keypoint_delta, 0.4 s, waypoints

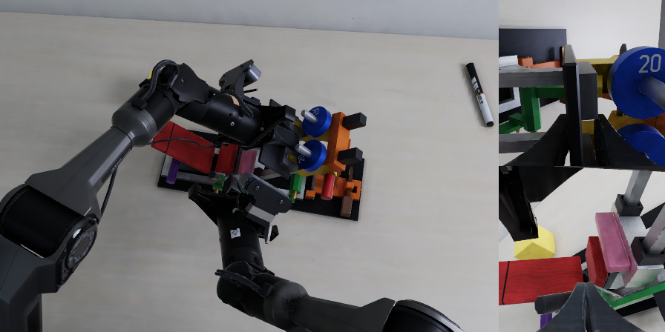R -30 834 337, -12 48 87, 75 62 -23, 0. L 58 782 392, 77 64 -5, 63 -77 -13, 19. Camera 951, 0 91 41, 100 0 0

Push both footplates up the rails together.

R488506514499499501499499501 L493506502496506501501498499
